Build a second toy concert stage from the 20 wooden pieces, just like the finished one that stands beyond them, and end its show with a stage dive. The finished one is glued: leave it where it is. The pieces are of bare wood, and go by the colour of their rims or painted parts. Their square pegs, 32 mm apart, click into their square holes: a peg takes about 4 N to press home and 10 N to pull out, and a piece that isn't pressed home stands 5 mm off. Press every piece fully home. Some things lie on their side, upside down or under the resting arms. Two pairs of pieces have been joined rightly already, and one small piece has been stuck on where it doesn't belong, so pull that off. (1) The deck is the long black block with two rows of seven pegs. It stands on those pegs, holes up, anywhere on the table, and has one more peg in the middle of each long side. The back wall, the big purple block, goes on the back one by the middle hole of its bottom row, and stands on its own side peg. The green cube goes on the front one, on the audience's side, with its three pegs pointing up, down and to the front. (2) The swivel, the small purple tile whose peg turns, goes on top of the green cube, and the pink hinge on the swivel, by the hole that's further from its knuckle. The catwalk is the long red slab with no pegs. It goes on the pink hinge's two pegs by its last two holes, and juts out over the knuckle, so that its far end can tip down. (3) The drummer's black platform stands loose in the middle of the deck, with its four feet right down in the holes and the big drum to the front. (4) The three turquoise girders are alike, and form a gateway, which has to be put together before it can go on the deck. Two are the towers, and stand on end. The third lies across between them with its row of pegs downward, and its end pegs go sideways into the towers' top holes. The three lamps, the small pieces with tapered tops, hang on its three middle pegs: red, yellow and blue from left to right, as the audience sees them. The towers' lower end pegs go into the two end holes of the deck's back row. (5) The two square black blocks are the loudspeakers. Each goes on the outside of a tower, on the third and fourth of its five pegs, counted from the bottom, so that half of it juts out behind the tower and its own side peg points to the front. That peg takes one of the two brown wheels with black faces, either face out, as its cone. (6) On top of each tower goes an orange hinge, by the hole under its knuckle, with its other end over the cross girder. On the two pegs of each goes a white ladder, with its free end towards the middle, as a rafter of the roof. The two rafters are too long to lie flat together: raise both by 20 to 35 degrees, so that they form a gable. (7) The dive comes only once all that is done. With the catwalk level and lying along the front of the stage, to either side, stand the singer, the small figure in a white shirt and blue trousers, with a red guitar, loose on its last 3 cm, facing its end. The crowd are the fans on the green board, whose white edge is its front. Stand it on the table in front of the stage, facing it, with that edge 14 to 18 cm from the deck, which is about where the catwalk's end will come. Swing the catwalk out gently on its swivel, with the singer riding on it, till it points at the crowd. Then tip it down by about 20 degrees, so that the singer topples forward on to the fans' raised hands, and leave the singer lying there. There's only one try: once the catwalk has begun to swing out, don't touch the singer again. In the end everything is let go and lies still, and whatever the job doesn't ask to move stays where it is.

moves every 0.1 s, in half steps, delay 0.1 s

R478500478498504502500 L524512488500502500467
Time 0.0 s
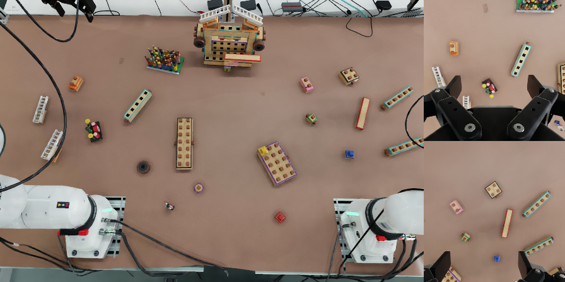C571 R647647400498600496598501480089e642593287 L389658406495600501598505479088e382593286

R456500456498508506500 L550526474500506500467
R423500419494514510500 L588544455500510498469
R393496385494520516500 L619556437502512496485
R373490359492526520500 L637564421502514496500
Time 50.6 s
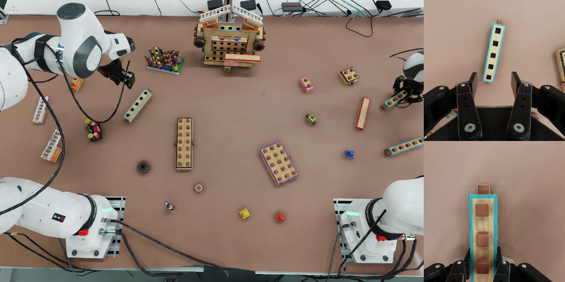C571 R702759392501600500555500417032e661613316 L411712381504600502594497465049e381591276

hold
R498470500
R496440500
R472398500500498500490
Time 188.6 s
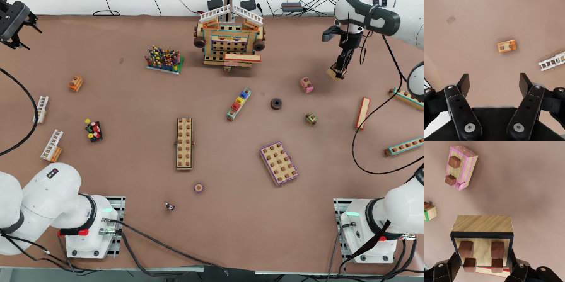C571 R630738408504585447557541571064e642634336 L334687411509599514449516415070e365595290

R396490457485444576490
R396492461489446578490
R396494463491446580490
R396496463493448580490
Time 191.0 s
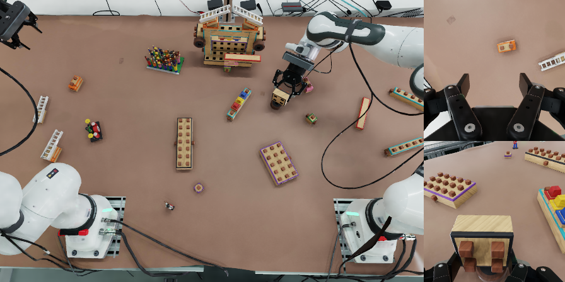C571 R567747385458558430418508556064e647648341 L334687411509599514449516416070e365595290

R500504498
hold
hold
hold
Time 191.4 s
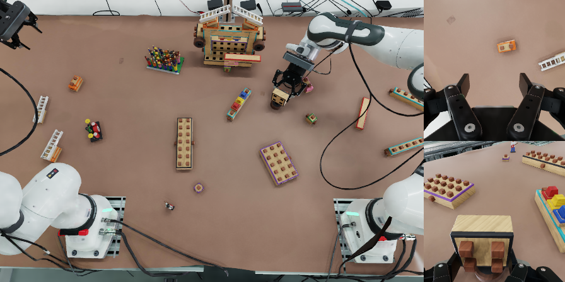C571 R567748385456556429418508557064e648650342 L334687411509599514449516415070e365595290

hold
hold
hold
hold
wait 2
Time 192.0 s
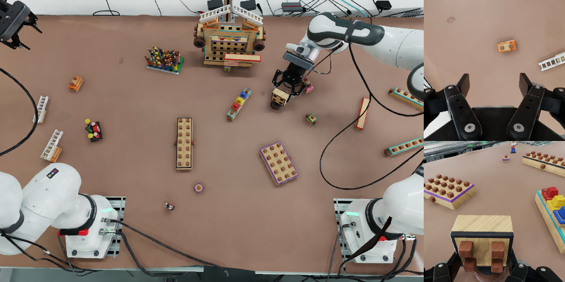C571 R566748385457556429418508556064e648650342 L334687411509599514449516415070e365595290

hold
hold
hold
hold
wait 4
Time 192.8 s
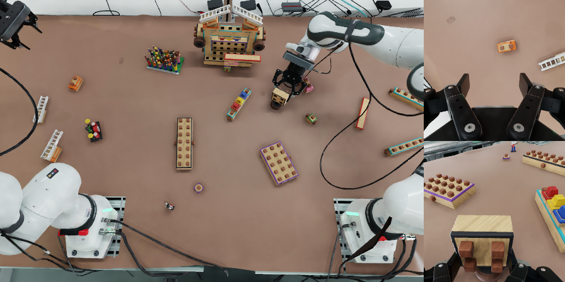C571 R567747386457556429418508556064e647650342 L334687411509599514449516415070e365595290

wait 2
R500506496
R500512496
R498518496
R498522496
R496522498
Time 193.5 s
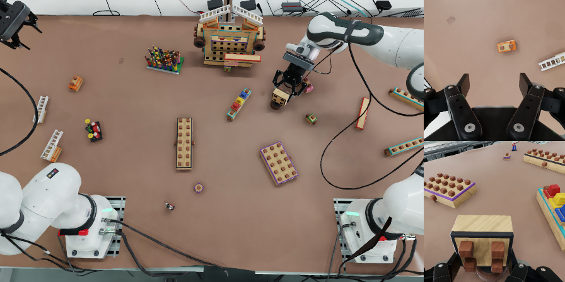C571 R567748385458556429418509556064e647650342 L334687411509599514449516415070e365595290

R494522500
R494520502
R492520502
R492518504
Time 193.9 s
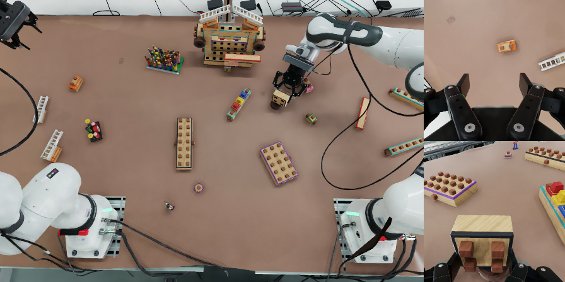C571 R568749385459557429418510556064e647650342 L334687411509599514449516415070e365595290

R490516504
R490516504
R490516504
R490516504
R490514504
R492512502
R494508502
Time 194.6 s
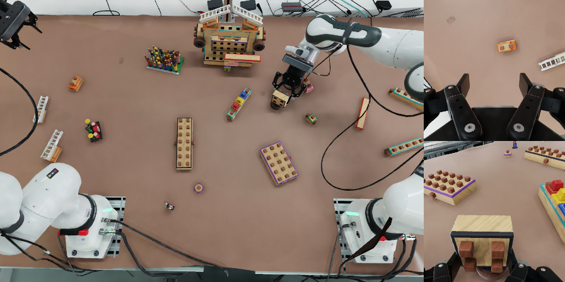C571 R567751385458557429418509556064e647651342 L334687411509599514449516415070e365595290

R494506502
R494506502
R496506502
R498506504
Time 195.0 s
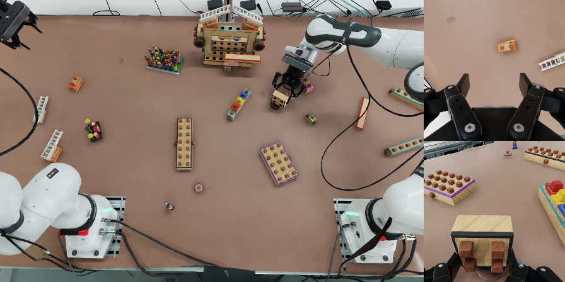C571 R567751385458556429418508556064e647651342 L334687411509599514449516415070e365595290

R500506504
R500506504
R500506504
R500506504
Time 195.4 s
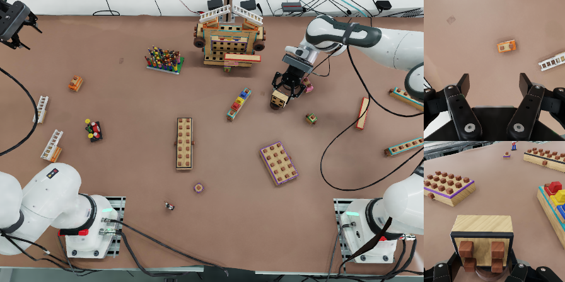C571 R567751385457556429418508556064e647651342 L334687411509599514449516415070e365595290

R500506504
R500506504
R500506504
R500506504
R500506504
R500504504
R498504504
R496504502
R494504502
R494504502
R492504500
R492504500
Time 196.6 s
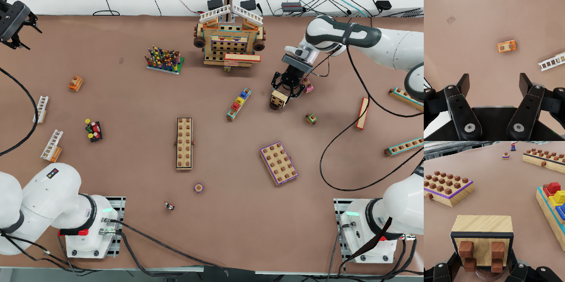C571 R566751385456555429418507557064e647652342 L334687411509599514449516415070e365595290

R490504500
R490506500
R490506500
R490506500
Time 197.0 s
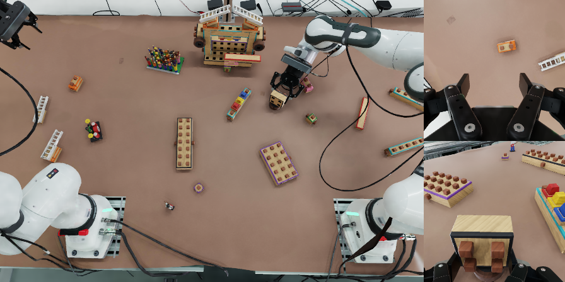C571 R565751385456555429418507557064e647652342 L334687411509599514449516415070e365595290

R492506500500500494490
R498500498500498492490
R504494500500498492490
R506494500500498492490
